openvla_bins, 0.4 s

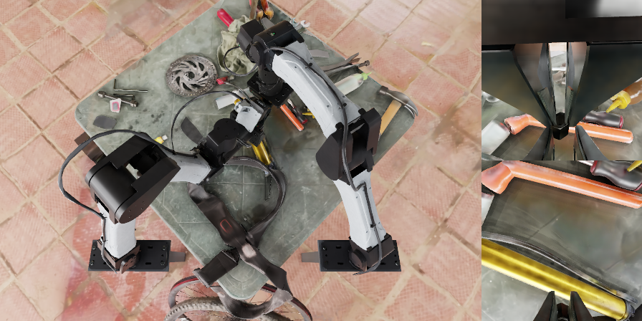R 78 -158 792, 7 27 96, 75 62 -23, 11. L 66 -137 800, 65 -65 40, 75 62 -21, 16. Camera 828, 0 -32 -95

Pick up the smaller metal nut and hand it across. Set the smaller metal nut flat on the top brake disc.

128 127 128 130 129 128 0 128 128 128 128 128 128 40
